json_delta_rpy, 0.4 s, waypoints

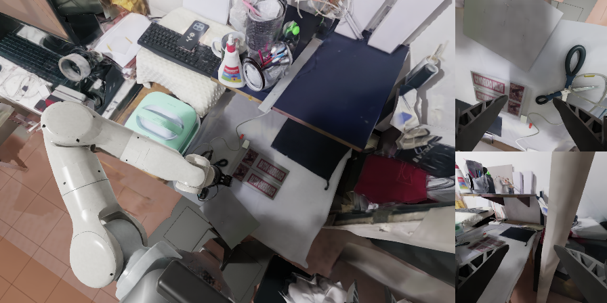R 255 -405 262, 90 36 -25, 37 -93 0, 82. L 315 137 96, 27 -12 -96, -20 96 -17, 82. Camera 187 17 966, 25 16 -95, 55 -84 0

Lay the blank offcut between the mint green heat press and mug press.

{"left": {"position": {"x": -81.1, "y": -15.3, "z": -52.6}, "rotation": {"roll": 7.6, "pitch": 8.0, "yaw": -25.7}}}
